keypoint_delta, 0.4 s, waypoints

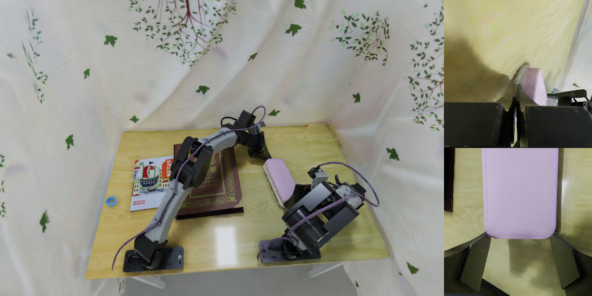R 247 869 342, -49 65 58, 87 43 24, 81. L 175 883 547, 80 60 -3, 60 -79 -14, 0. Camera 908, -2 83 56, 100 3 0

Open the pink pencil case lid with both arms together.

R509496505487460504460488500 L496509498497504496497503496
